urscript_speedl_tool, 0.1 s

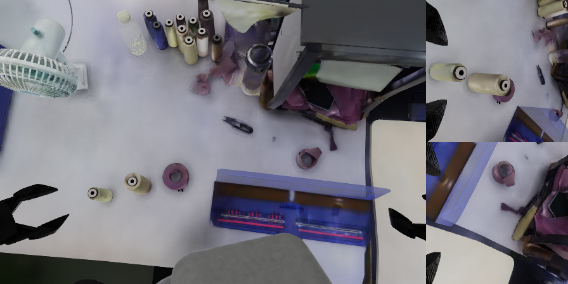R 486 788 47, -19 83 52, 94 0 33, 92. L -390 798 44, 66 64 39, 51 0 -86, 69. Camera 980, 0 97 25, 100 0 0

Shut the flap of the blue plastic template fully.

speedl(in_tool([0.034, -0.023, 0.034, 0.15, -0.01, -0.24]), a=5) # right
rq_move(0) # right
speedl(in_tool([0.000, 0.000, 0.000, 0.00, 0.00, 0.00]), a=5) # left
rq_move(61) # left
